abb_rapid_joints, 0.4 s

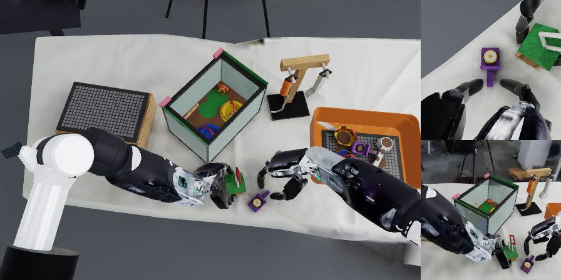R joints -63 -45 84 -77 4 -21 26, 323 -132 17, -39 31 -87, 64 77 -1, 24, tips 20 3 148, 13 50 146, 0 30 93, -13 21 91, -33 33 92. L joints -99 20 -125 -94 107 14 40, 329 -51 15, 14 -75 -64, 98 19 -1, 39, tips 19 4 149, 29 66 138, 28 31 78, 40 30 74, 52 31 72. Camera 143 -19 770, 37 5 -93, 12 -99 0
T_ROB_R: MoveAbsJ [-63.3,-45.4,83.9,-76.6,3.8,-20.7,26.1], vmax, fine, tool0;
T_ROB_R: g_MoveTo 24.1;
T_ROB_R: Set_thumb [20.0,2.9,147.7];
T_ROB_R: Set_index [12.6,49.9,145.8];
T_ROB_R: Set_middle [-0.2,29.8,92.7];
T_ROB_R: Set_ring [-13.2,20.6,91.1];
T_ROB_R: Set_little [-33.4,32.7,92.3];
T_ROB_L: MoveAbsJ [-99.1,19.7,-124.9,-94.3,107.1,13.8,39.8], vmax, fine, tool0;
T_ROB_L: g_MoveTo 38.8;
T_ROB_L: Set_thumb [18.9,4.0,148.7];
T_ROB_L: Set_index [29.2,65.5,137.8];
T_ROB_L: Set_middle [28.1,31.4,78.4];
T_ROB_L: Set_ring [39.8,30.2,74.4];
T_ROB_L: Set_little [51.6,31.5,72.3];

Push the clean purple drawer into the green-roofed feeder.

T_ROB_R: MoveAbsJ [-62.6,-44.7,84.3,-76.5,4.5,-20.0,25.3], vmax, fine, tool0;
T_ROB_R: g_MoveTo 29.9;
T_ROB_R: Set_thumb [20.0,3.1,147.7];
T_ROB_R: Set_index [12.6,49.7,145.8];
T_ROB_L: g_MoveTo 21.9;
T_ROB_L: Set_thumb [18.9,3.6,148.7];
